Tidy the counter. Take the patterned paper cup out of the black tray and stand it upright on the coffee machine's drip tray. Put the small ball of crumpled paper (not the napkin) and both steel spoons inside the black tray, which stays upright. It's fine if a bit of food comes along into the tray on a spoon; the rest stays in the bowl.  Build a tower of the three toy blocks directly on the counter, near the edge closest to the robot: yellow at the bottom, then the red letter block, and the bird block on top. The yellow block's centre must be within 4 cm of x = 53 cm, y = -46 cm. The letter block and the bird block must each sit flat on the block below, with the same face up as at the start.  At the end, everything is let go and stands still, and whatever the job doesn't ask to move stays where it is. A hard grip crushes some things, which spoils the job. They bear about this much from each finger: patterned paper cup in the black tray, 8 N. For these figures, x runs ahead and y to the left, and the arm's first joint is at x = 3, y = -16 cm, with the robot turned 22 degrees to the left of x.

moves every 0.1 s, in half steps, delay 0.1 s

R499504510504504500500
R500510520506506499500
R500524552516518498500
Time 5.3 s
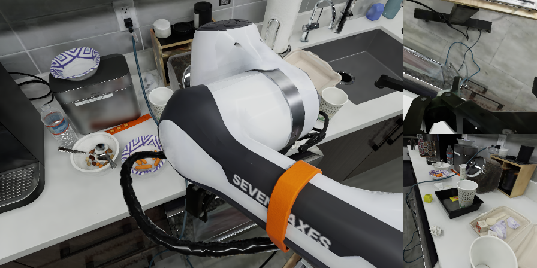C553 R508628301501596473438479424088e574548221

R502538584526528495500
R507556624539540491500
R510568650547548490500
R510576666551552488500
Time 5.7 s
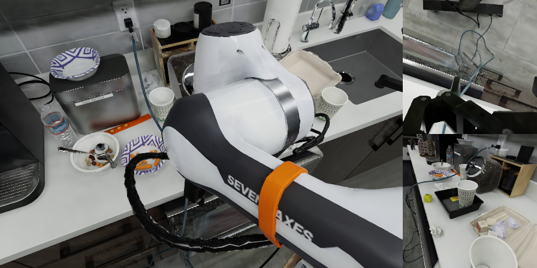C553 R508633315499599488426491434088e570546223

R509578672553554488500
R509578672555556487500
R509578672555558487500
R510574666555558489500
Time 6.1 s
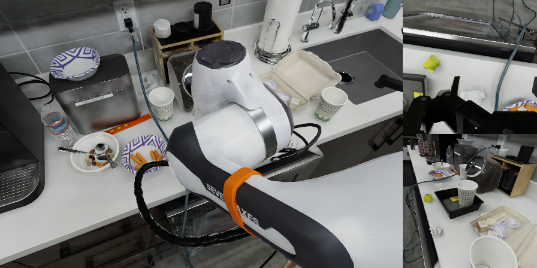C553 R509643337504599512412509454088e562544228

R509572660555558489500
R512564646553554492500
R508556634552552494500
R507546622550550496500
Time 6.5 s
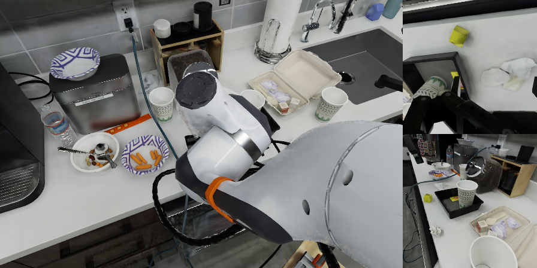C553 R512653358518591536404525486088e550541240

R506538618550550498500
R509532612550550498500
R511530609552552498500
R523526604556556495500
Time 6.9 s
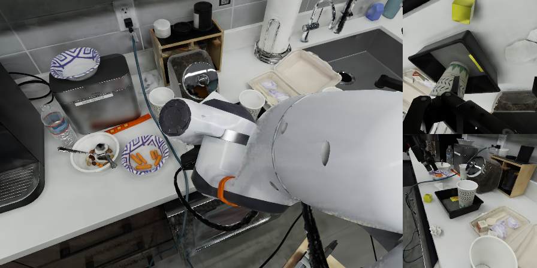C553 R515659372532579551405528517088e543543254

R526524602560560493500
R528522597566564492500
R529522593568566492500
R522520586564560492500
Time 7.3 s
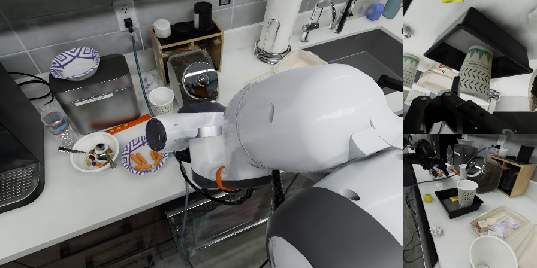C553 R522663385557558559420520557088e537548271

R520520580560554493500
R514516569548542494500
R513512561539534493500
R510506547528522495500
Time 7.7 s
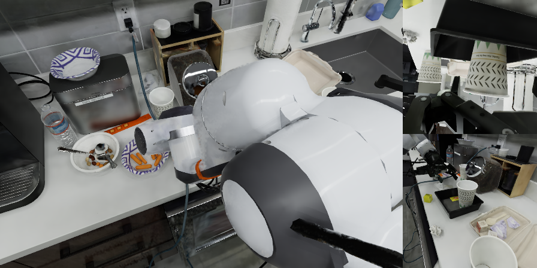C553 R526666392573542555438506578088e530556284

R507500537520514496500
R501496528512508499500
R500490520508504497500
R500490516506502497500
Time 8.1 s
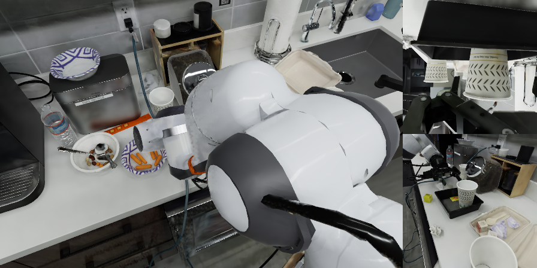C553 R527667395576538553442502582088e528560289

R499490512
R499492510
R499494508
R501498506
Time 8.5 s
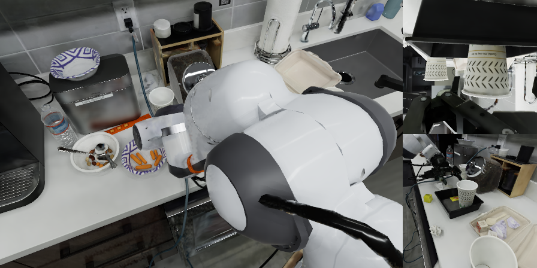C553 R526666396577537553443501582088e528560289

R500500504
hold
hold
hold
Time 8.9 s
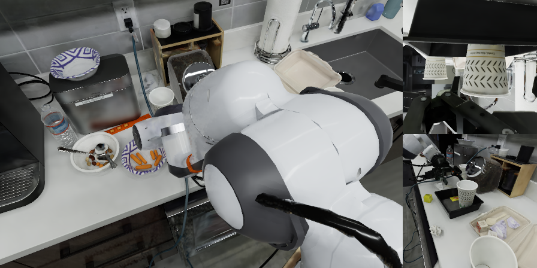C553 R527666397577536553443500582088e527561290

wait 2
R513502508
R526508517
R546516531
R559526541
R556530544
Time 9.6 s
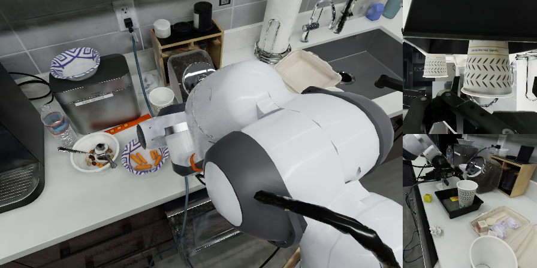C553 R531666399578534553444501583088e528561291

R549532542499498506500
R536526534499498506500
R528522529497498506500
R521518526497496506500
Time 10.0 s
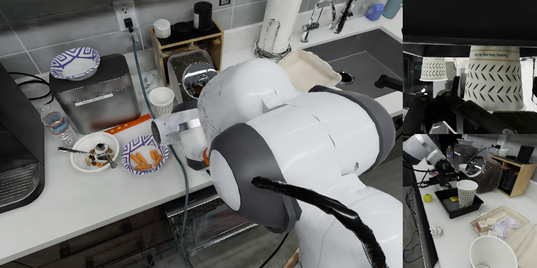C553 R540669405579533552444501583088e529563294

R521516526497496506500
R523516525497496506500
R525516525497498506500
R523516525497498506500
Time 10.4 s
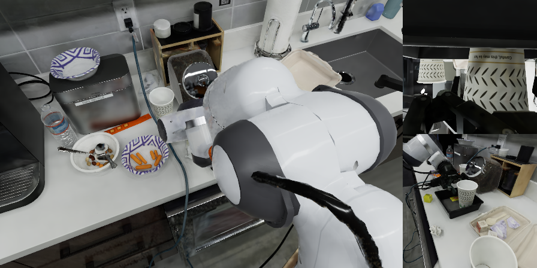C553 R543669407578533553444500583088e530564295

R521516524497496506500
R512516519497496506500
R505514511497496506500
R501512508497496506500
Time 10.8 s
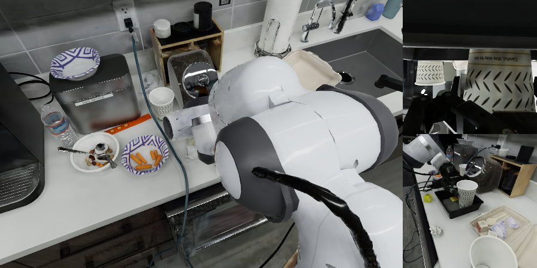C553 R546670410578533553444500583088e531565296

R497512506497496506500
R499512506497496506500
R499512506497498506500
R500508504
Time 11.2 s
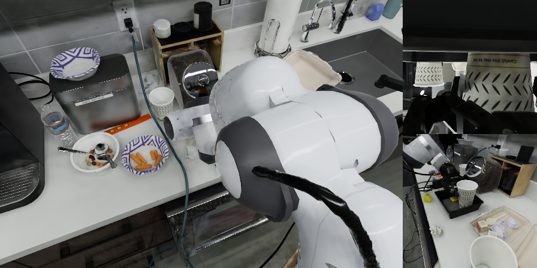C553 R546671410578534553443500582088e531565296

R500504504
hold
hold
hold
